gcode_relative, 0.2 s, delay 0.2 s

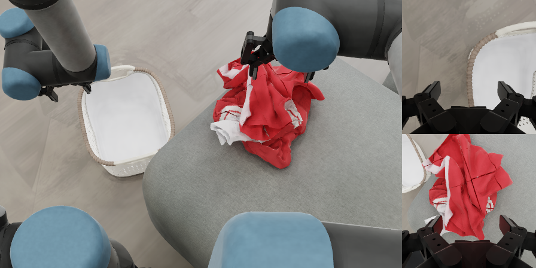R 462 232 160, 1 1 -100, 62 -78 0, 85. L 275 729 -193, 14 -11 -98, 78 -59 18, 85. Camera 10 -2 812, 36 34 -87, 69 -73 0

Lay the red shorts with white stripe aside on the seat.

T2 G91 G1 X0.0 Y-0.4 Z-0.4
